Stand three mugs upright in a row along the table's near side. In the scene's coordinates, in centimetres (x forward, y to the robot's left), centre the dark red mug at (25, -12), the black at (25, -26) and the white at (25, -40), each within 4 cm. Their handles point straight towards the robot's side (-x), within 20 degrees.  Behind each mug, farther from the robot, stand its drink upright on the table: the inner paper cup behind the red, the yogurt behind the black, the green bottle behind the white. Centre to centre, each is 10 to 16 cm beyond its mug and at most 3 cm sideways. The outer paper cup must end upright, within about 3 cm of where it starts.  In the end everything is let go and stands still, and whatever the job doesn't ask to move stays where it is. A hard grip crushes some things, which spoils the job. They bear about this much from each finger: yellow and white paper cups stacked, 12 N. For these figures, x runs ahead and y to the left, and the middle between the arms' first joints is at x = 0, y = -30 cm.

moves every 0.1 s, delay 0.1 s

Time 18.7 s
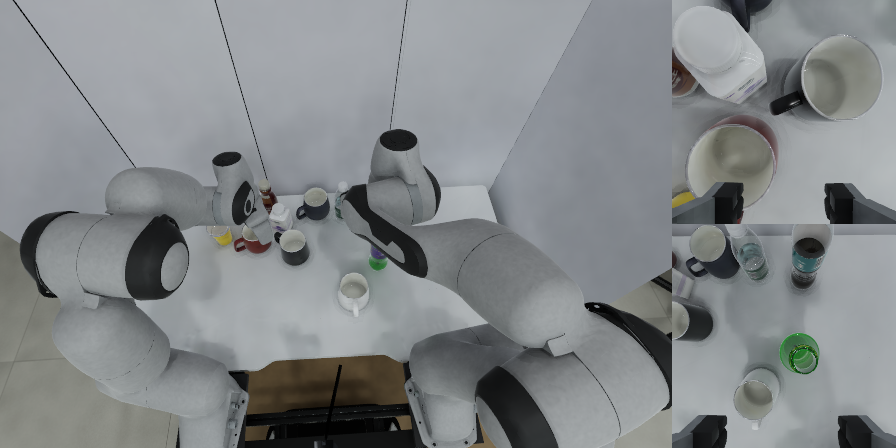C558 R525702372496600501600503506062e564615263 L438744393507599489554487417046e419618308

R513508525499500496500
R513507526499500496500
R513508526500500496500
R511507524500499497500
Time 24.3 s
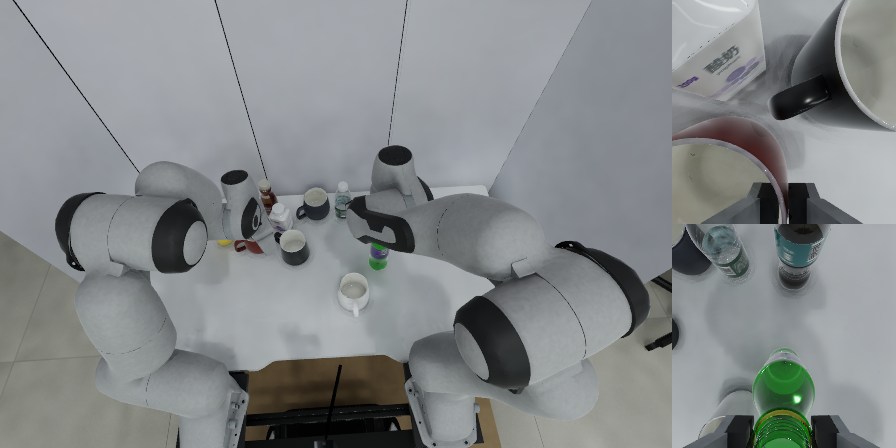C558 R529722380500600500600500506032e561612282 L438761392506599489554488417005e421624321

R501498499 L500499501500500500495
R501495499 L500495501
R501491499 L500492500
R501479499 L500480500
R501467500 L500468499
R501468500 L500469498
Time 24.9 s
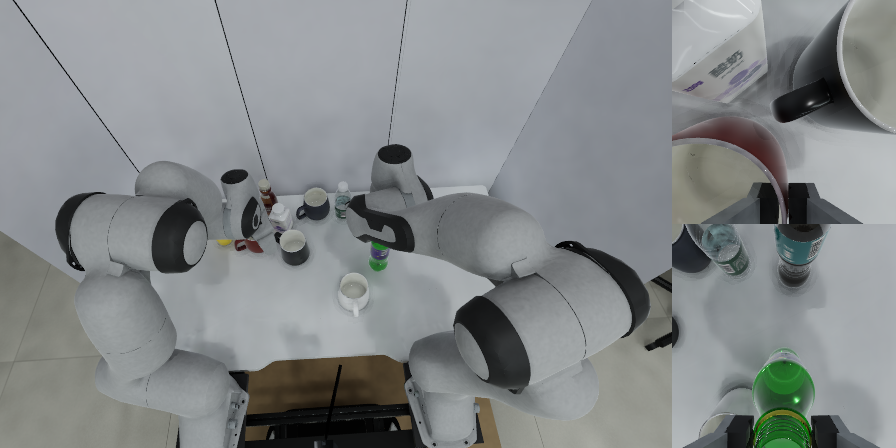C558 R528721380500600499600500506032e561612282 L438761393507599490554488417005e421624321

R502473500 L499471496
R503481498 L498478494
R504488496 L497483493
R504491496 L496487492
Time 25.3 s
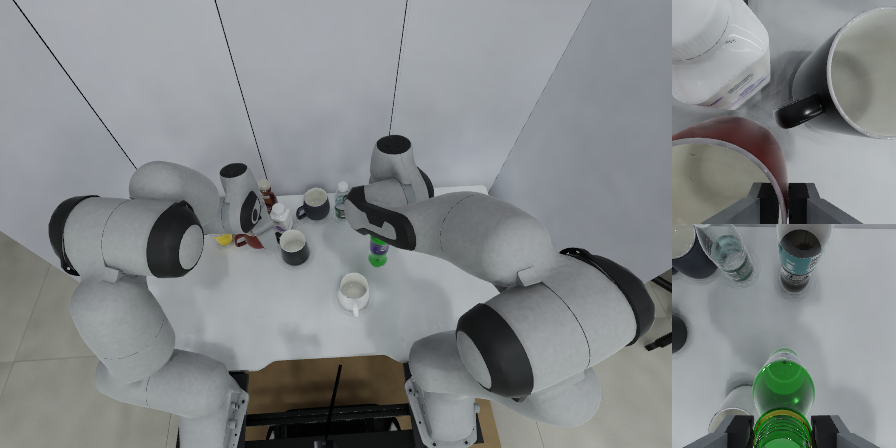C558 R528716381500600499600500506032e561612279 L439757394507599490554488417005e421622319

R504491496 L496488492
R504492496 L496488493
R503493496 L497490494
R502497496 L497494495
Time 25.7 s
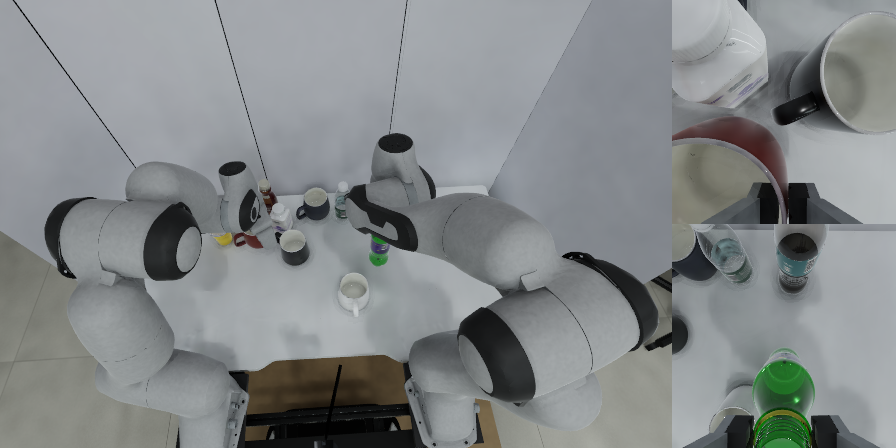C558 R529714381500600500600500505032e561612278 L439754394507599489554487417005e420622317

R501500497 L497498496
R500503497 L498501498
R499504499 L499503500
R499503500 L499503502
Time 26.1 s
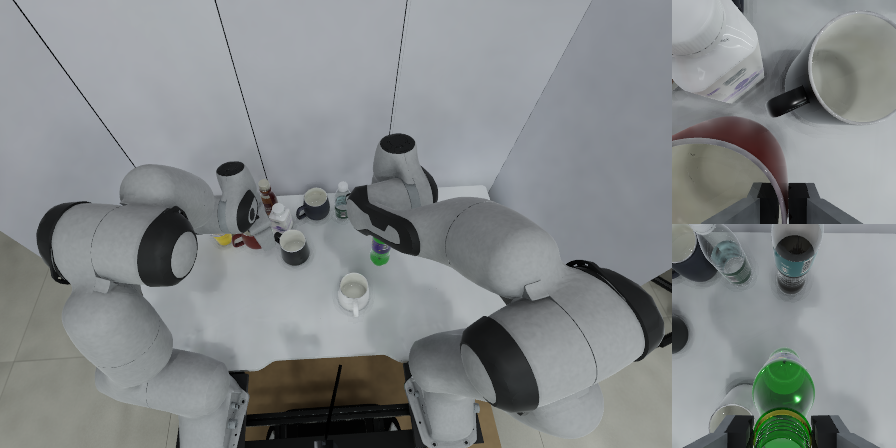C558 R529713380500600500600500505032e562612276 L438753392507599489554487417005e420620314

R499501502 L500502503
R499500503 L500502503
R499500503 L501502503
R499500503 L502502503
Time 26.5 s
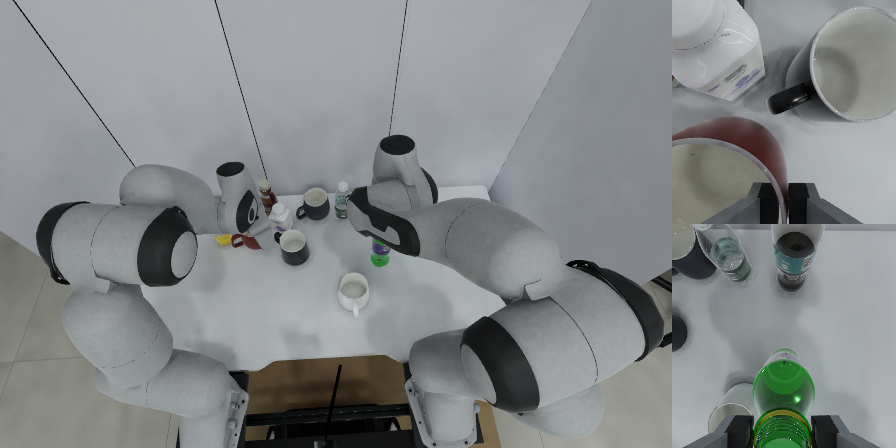C558 R529714379500600500600500506032e562612276 L438753392506599489554487417005e420620314

R499501502 L502502503
R499501502 L502502503
L502502503
L502502503
L502502503
L502502502
L501502502
L501502502
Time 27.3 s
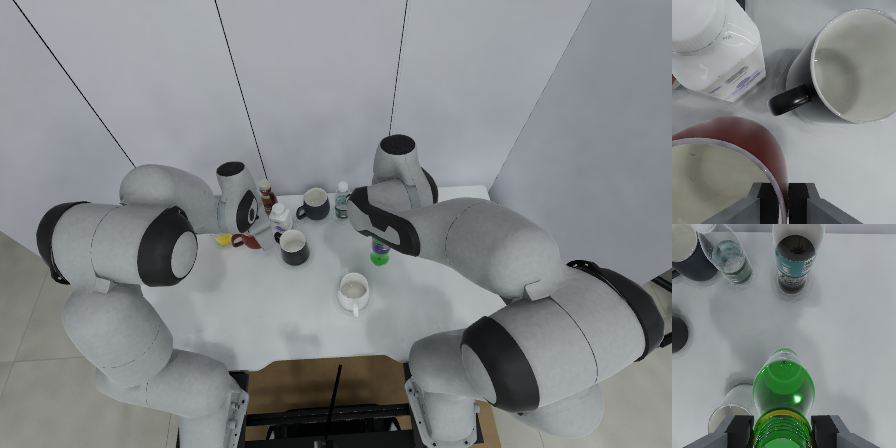C558 R529713380500600501600500506032e562612276 L438753392506599490554488417005e420620314

L500502501
hold
hold
hold
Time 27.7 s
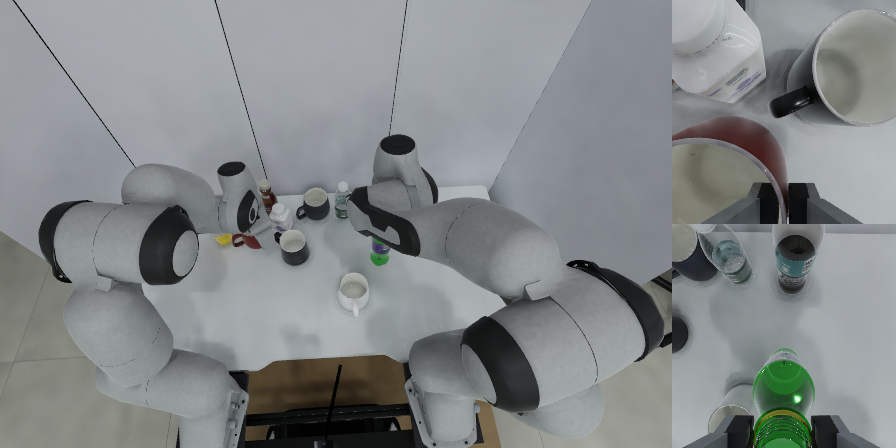C558 R529713380500600501600500506032e562612276 L438753392506599489554488417005e420621315

hold
hold
hold
hold
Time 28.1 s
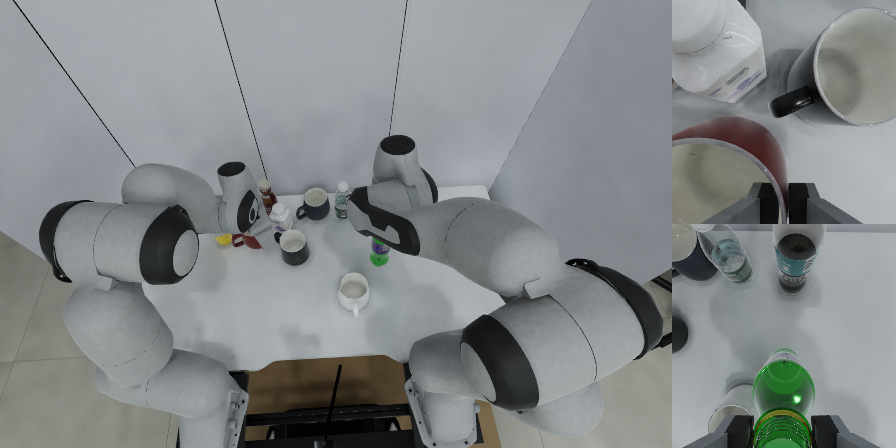C558 R529714380500600500600500506032e562612276 L438754393506599489554488417005e420621315

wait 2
L497499489500495500495
L494499478500489500495
L493499466501485500495
L492498457501482499495
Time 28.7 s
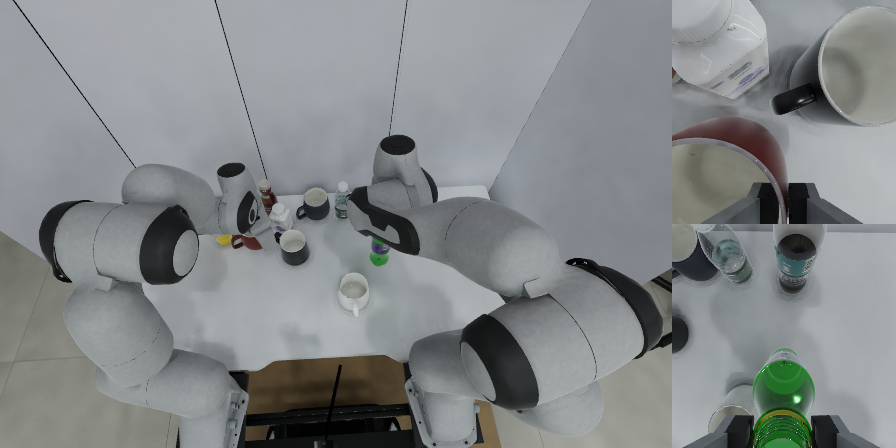C558 R529714380500600501600500506032e562612276 L437754391506599489559488420005e420621315

L494494451501480499495
L496490449501479498495
L499488448501479498495
L501488449502478498495
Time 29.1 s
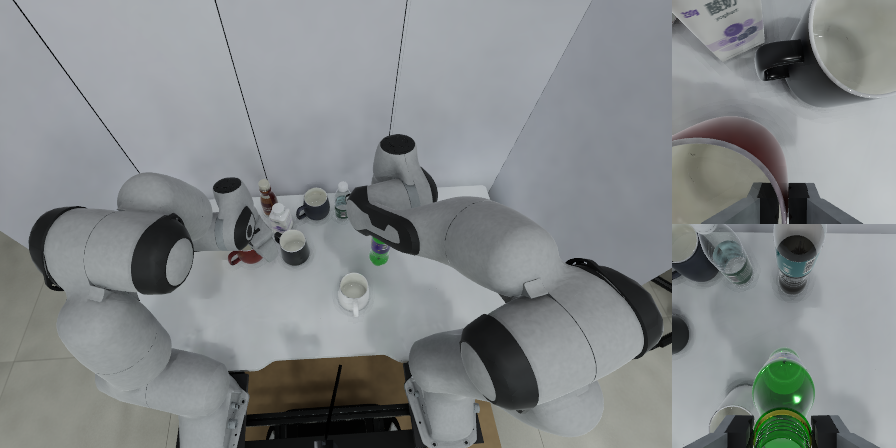C558 R529714380500600501600500506032e562612276 L436756381507599490573488433005e419618310

L504489449502478498495
L507490450502478498495
L510491451502479498495
L512491452502479498495
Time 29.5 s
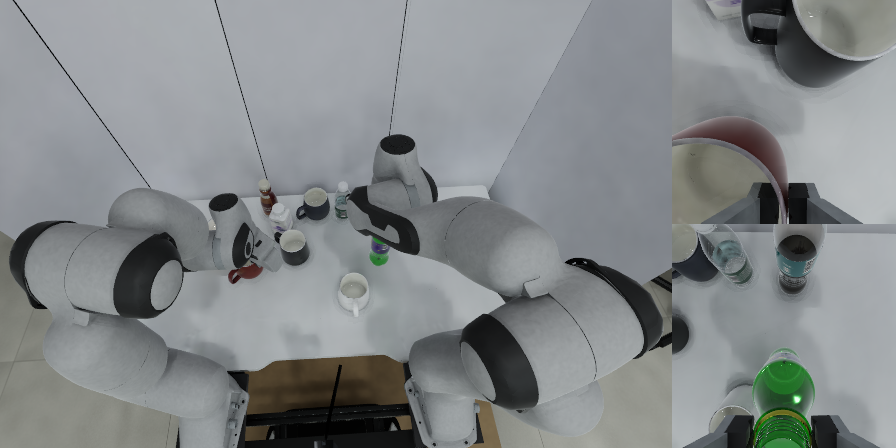C558 R529714380500600501600500506032e562612276 L438755369509599493586489450005e419616301

L514492453502479498495
L515492454502479498495
L518494454502478499495
L521495453502477499495
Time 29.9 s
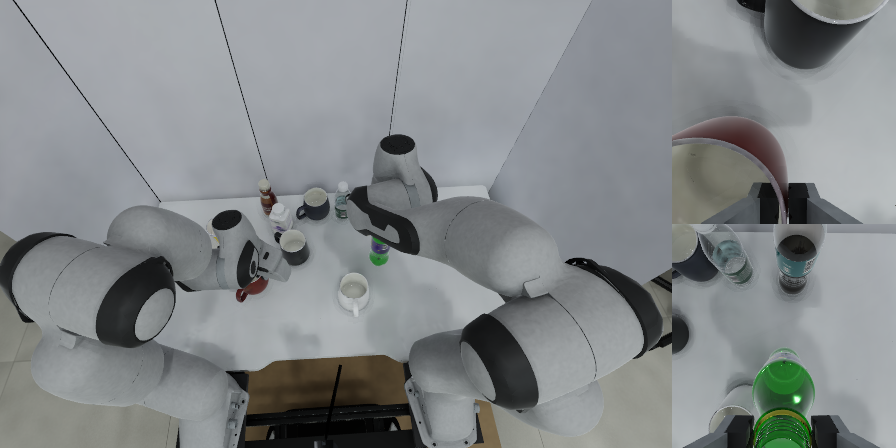C558 R529714380500600501600500506032e562612276 L444755358511599495594488469005e419614294

L515496462502482499495
L508502472502488499495
L501509481501492499495
R494500500 L497513488501494499495
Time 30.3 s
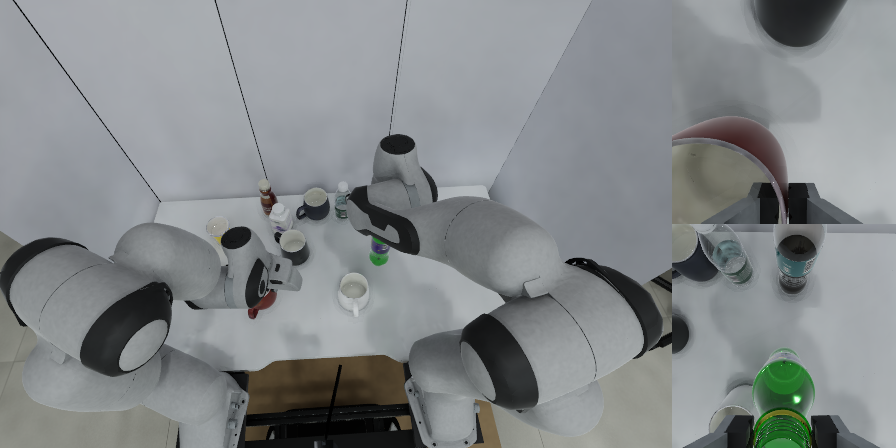C558 R529714380500600500600500506032e562612276 L451756350512599497598488485005e420614290

R489500502 L496516492501497500495
R477500504 L495517494
R467500505 L494516495
R460501506 L494512496
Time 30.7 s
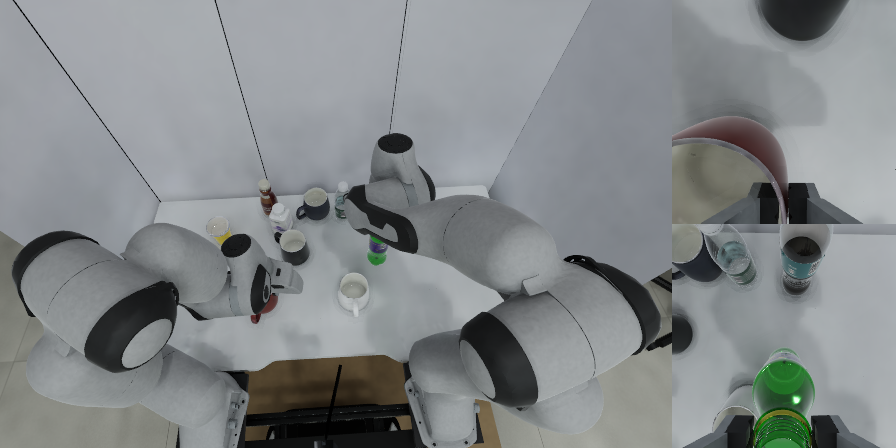C558 R526713381499600500600501507032e561612278 L451758348512599499599488488005e422614292

R457501507 L495508498
R459503508 L497505499
R464504508 L497503500
R472504507 L497503500
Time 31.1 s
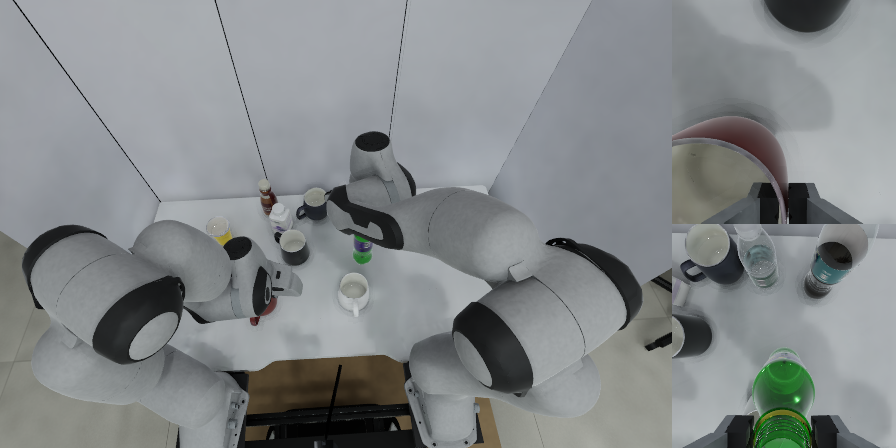C558 R515713382499600500600501508032e559612283 L450760347512599499599488488005e423614294

R481509505 L498503500
R488512503 L499503500
R492514502 L499502500
R494511502
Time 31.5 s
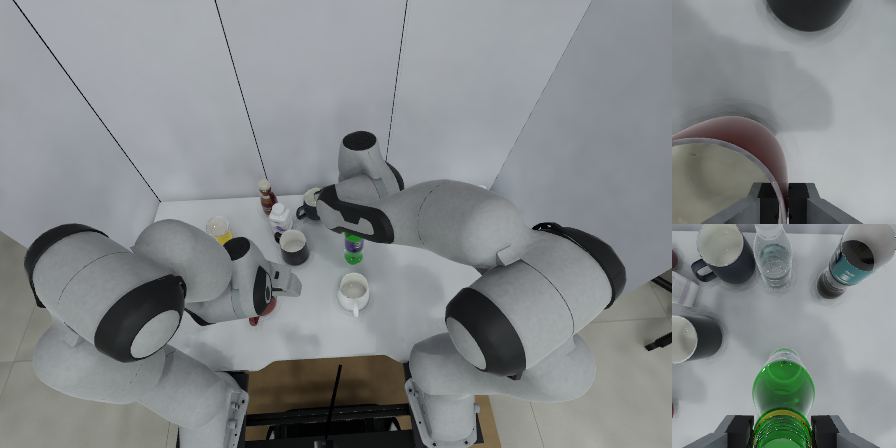C558 R509716383499600498600501507032e558611288 L450760347512599499599488488005e424615294

R495510501502502498490
R496509500502502498490
R497510500503501498490
R497509501503501498490
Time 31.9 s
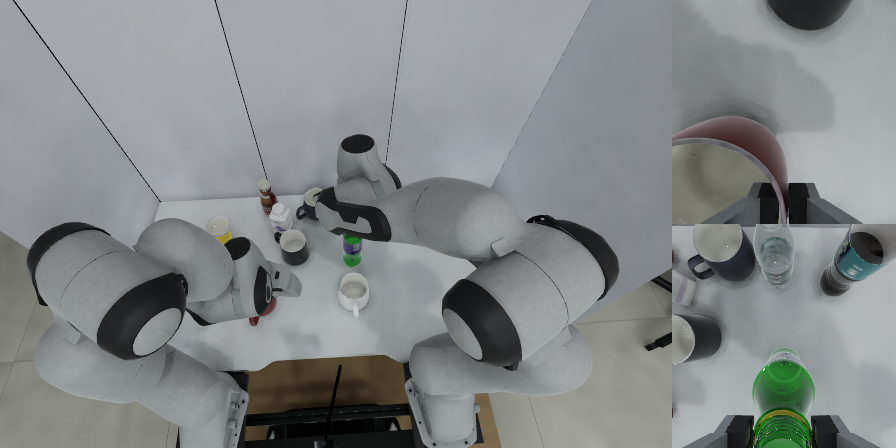C558 R509719383499600497600501507032e557612290 L450761347512599499599488488005e424615295

R498508501503501498490 L500500500500500500529
R499508500503501498490 L500500500500500500529
R500506499503501498490 L500500499500500500524
R500504499503501498490
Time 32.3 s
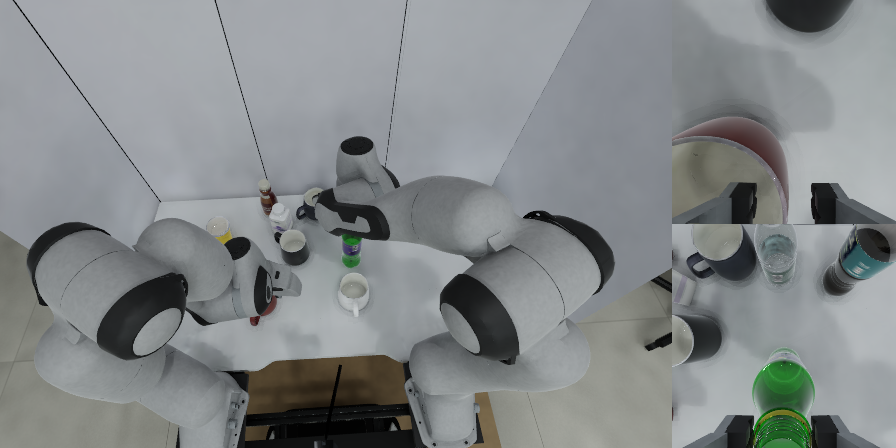C558 R508720383498600497600502507032e557612292 L450761347512599499599488488033e424615295

R500503499503501498490 L499500498
R500502499504501498490 L499500498
R500502499504501498490 L499500498
R500502499504501498490 L499500498
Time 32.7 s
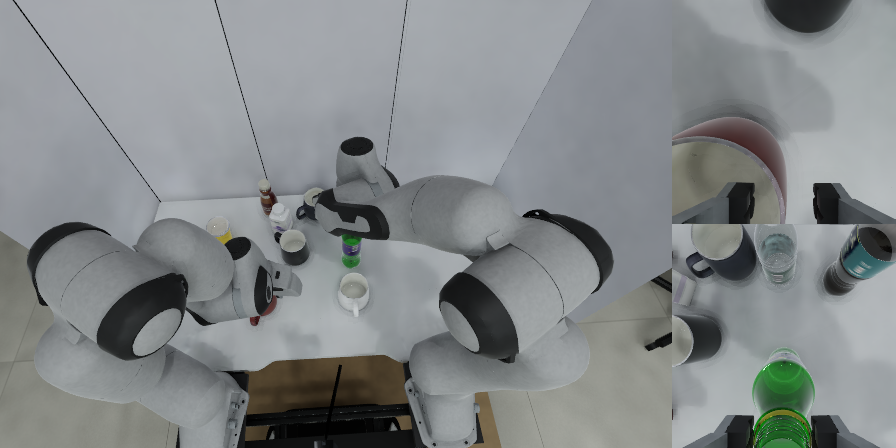C558 R508721384498600497600502507032e557612292 L450761347512599499599488488033e424615295

R501502498503501497490 L498500498
R503502497502501497490 L498500499
R503501498 L498500499
R503500499 L498500498
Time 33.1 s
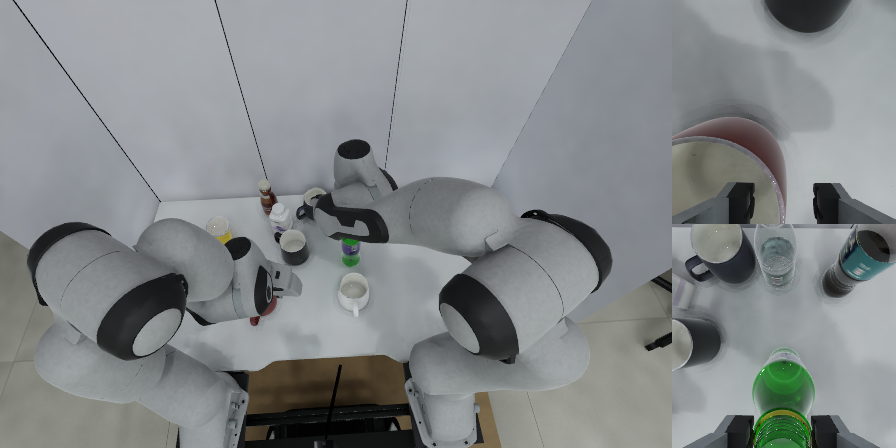C558 R507721383500600499600500506032e556612292 L450761347512599499599488488033e424615295

R503499500 L499500498
R502498500
R502498500
R502498500
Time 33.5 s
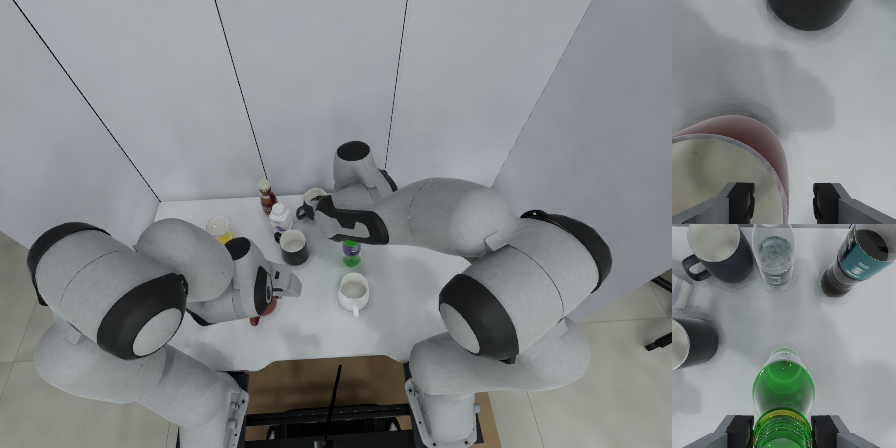C558 R508722383500600500600500506032e556612292 L450761347512599499599488488033e424615295

R502498500
R502498500 L500490500
R502498500 L500480500
R502498499 L498466503
R501498499 L495454506
R501498499 L487458514
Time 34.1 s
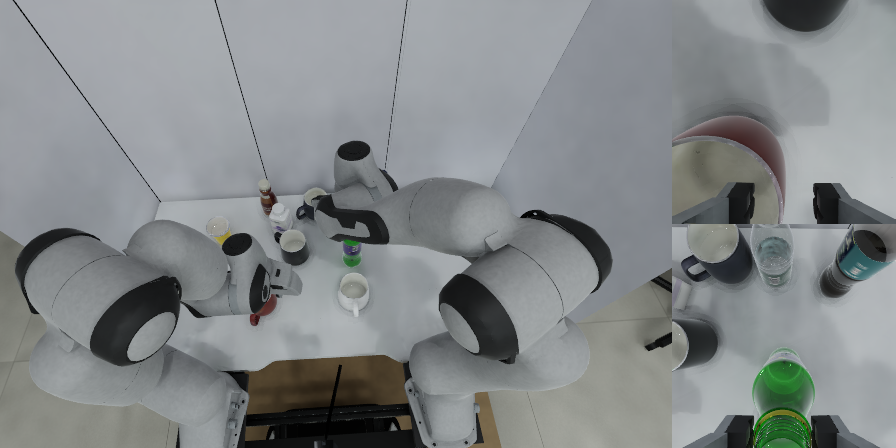C558 R508722383500600500600500505032e556612292 L450758348511599496598488487033e422614291

R501498499 L481467520503499500500
R501499499500499500530 L476480524503500501500
R501500498500499500530 L475490527501500502500
R500500498500499500529 L476494530500501502500
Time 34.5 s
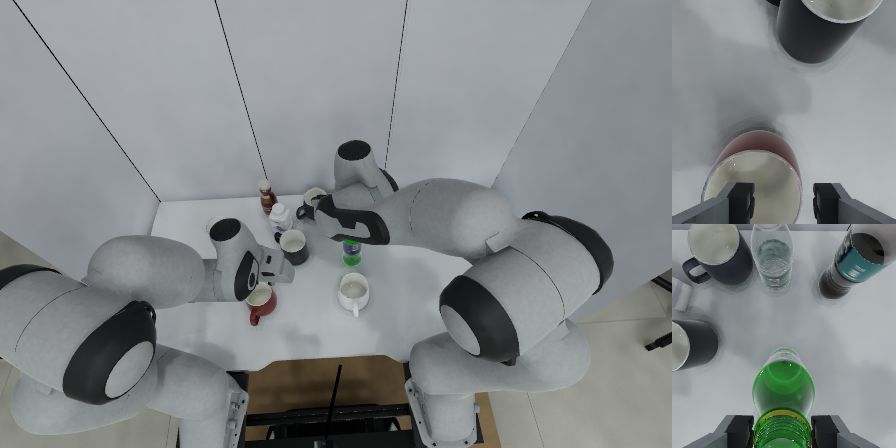C558 R508721384500600501600500505042e557612292 L445749353511599499599489487033e417613281

R500503498499499500509 L478495535
R501495497 L478496538500502501500
R500487497 L478499539500502502500
R496472500 L479501539499503502477
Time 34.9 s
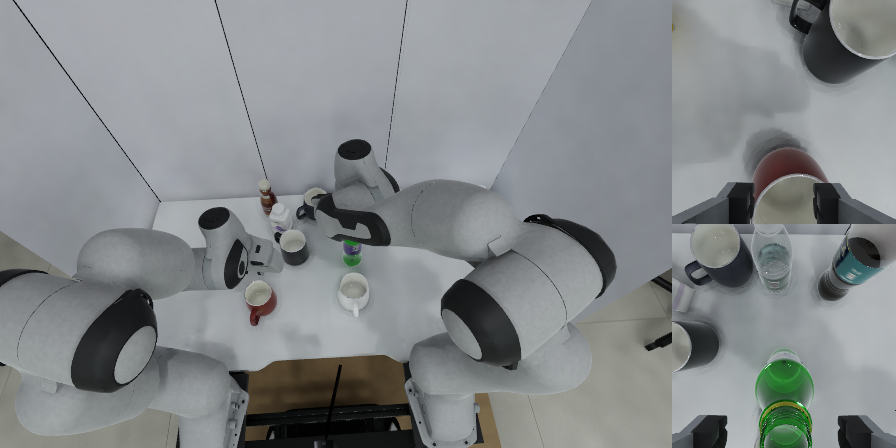C558 R508720383501600501600499505062e557612290 L437746361509600500599491487033e416613282

R492459503499498500500 L480503538498503502477
R490462504 L485504531498502501491
R477469509499495501500 L482504534498502501510
R465478513498492500500 L479503538499503502500
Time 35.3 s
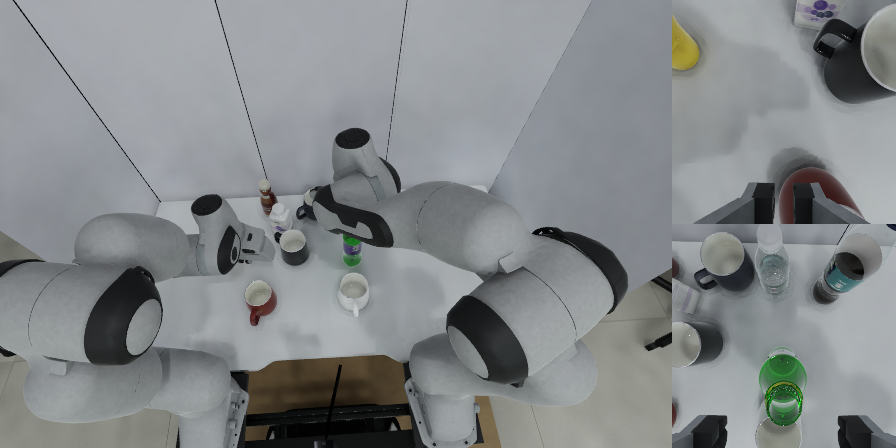C558 R508710383502600502600498506062e558611285 L431746369507600500599493486010e416613287

R462487513498492500500 L479502537499503502500
R457502517497491499500 L477502540499503502500
R454517520496491499500 L476502541499503502500
R455526522495492499500 L477503540499502502500
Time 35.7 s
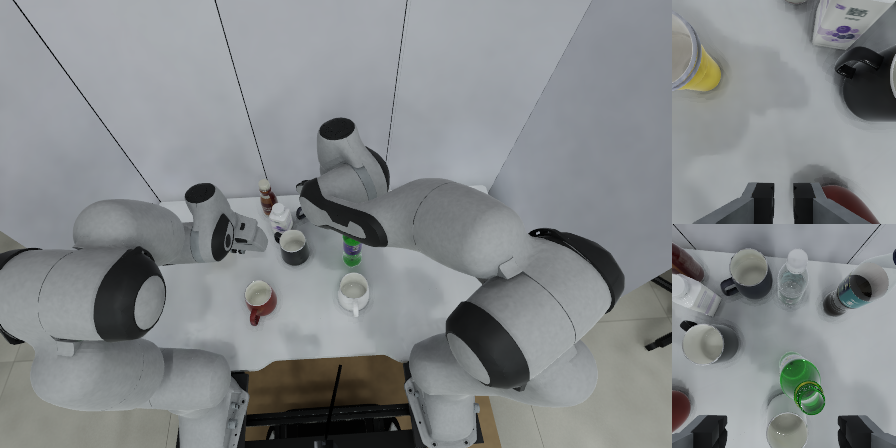C558 R500704384503600505599496514062e557612286 L424745377506600500599495484011e415614293

R455537523495493499500 L478503538499502502500
R456544524496494499500 L479504537499502502500
R461541521497496500500 L482504531499503502500
R463544519497496501486 L483503530499503502500
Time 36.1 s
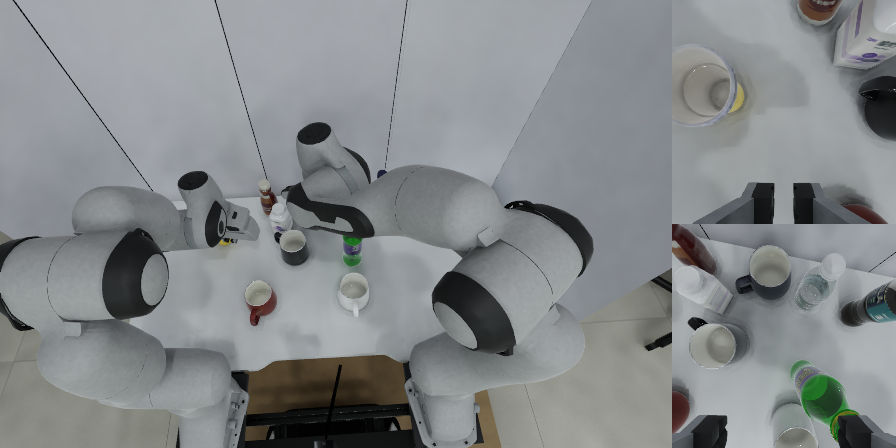C558 R491711387506600504597493522062e553612297 L418745385504600500599496483011e414615299

R464546518497497501486 L482503530499503502500
R467544517498497501500 L483502529
R467548516498497501505 L481502530
R468550515498497500500 L481503531499502502500
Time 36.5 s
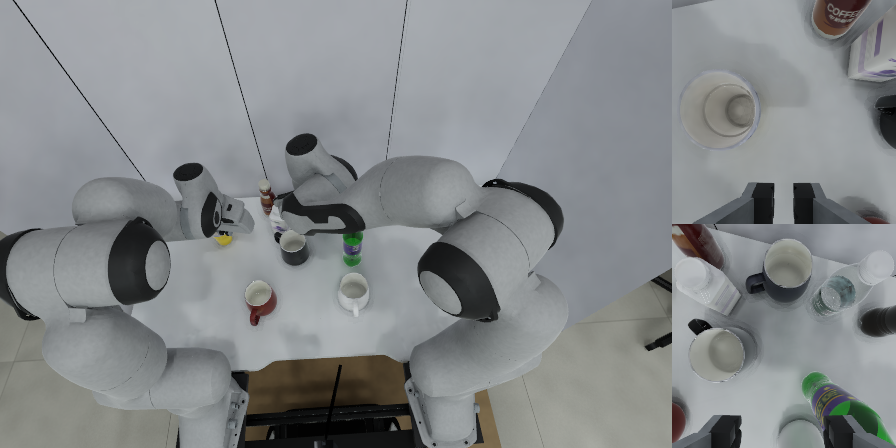C558 R484721390507600504596492526046e550615308 L413744391503600500598497482011e413616304

R469549514497498500500 L482503530500502502500
R471546514497498501500 L483503529500503502500
R475542514 L485503526499503502500
R479537513 L486503523499502502500
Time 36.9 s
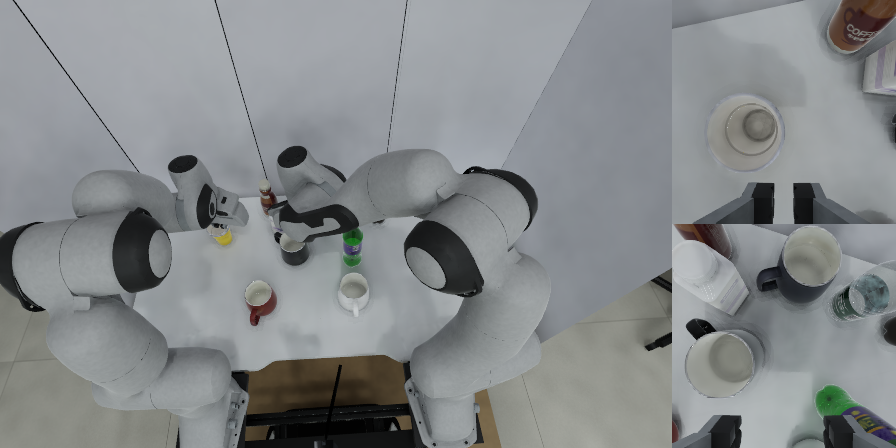C558 R479732391508600504595492530046e547619318 L409744397503600501598498482011e412617308

R482532512499500500500 L487503521499502502500
R483528511 L489503519
R484525509 L490503517
R485522508 L491502516
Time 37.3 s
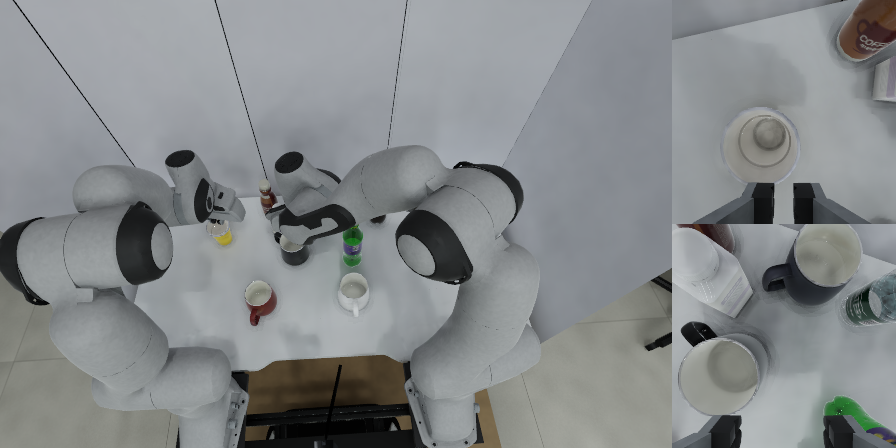C558 R477738393508600504595491532046e545621323 L406744401502600500598498481011e412618311

R486521508 L490502516500502502500
R487520508 L490502516500502502500
R488520508 L490502516500502502500
R488518508 L492503514
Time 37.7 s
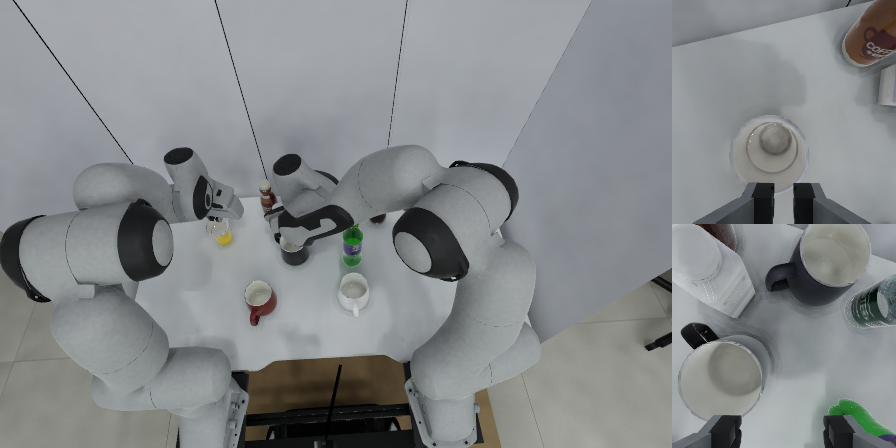C558 R476739393508600504594491532046e544622324 L404744403502600501598499481011e411619312

R489517508 L493503512
R489516507 L494503510
R490516507 L495503509
R490516507 L495502508
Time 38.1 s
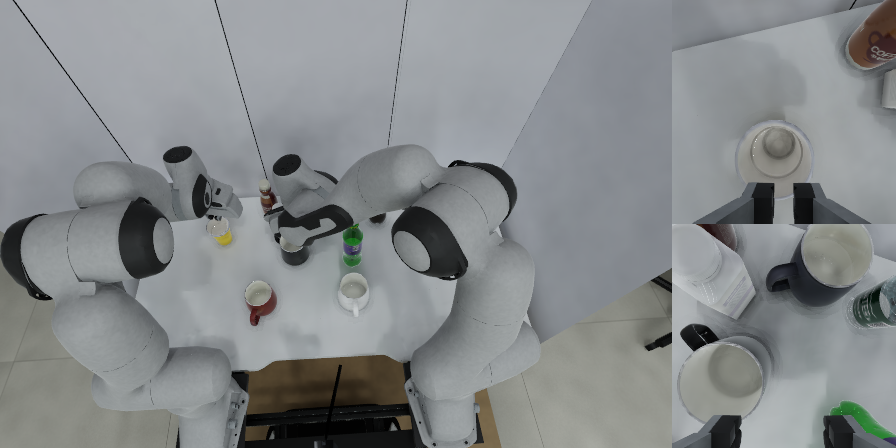C558 R475740393508600504594491532046e544623325 L404744404501600501598499481011e411619313

R491516506 L495502508
R493514504 L496502508
R496509502 L499502506
R499504501 L501502503
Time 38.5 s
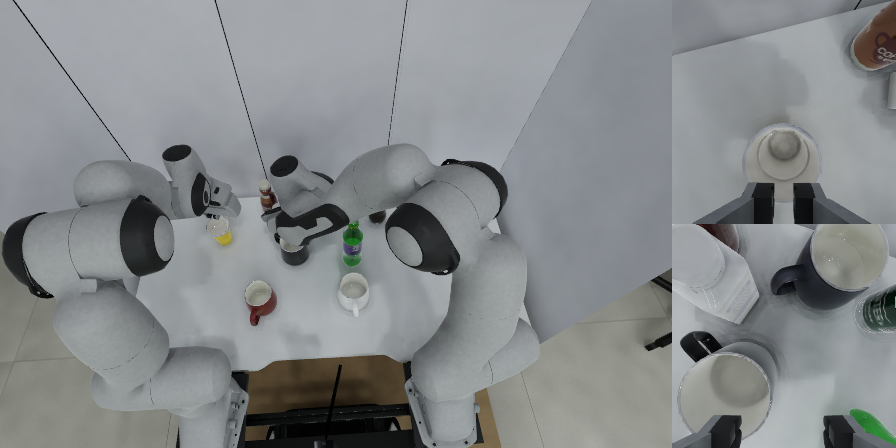C558 R473744395508600503595492531046e542625328 L402744406500600500598500480011e411620314

L503501501
R502495499 L503500499
R502495498 L502498499
R502496497 L500498499
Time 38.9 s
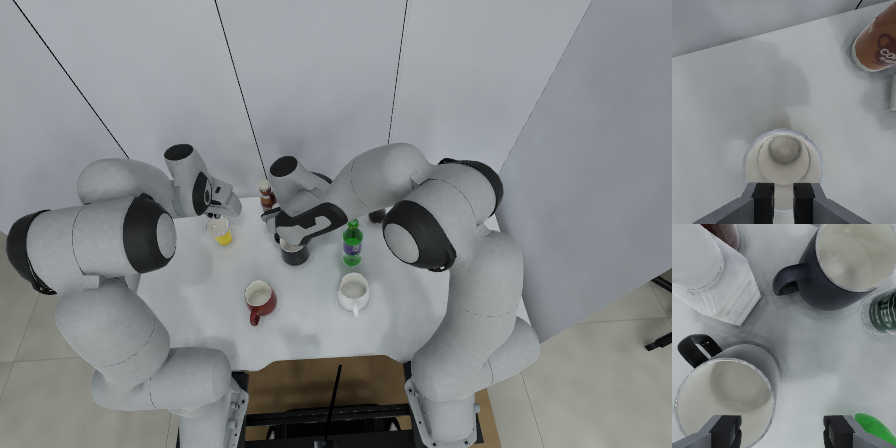C558 R472745395507600502595492530046e541626330 L402745407500600500598500479011e411621315

R502496497 L499498499
R502496497 L499498499
R502496497 L500498499
R503496497 L501498499
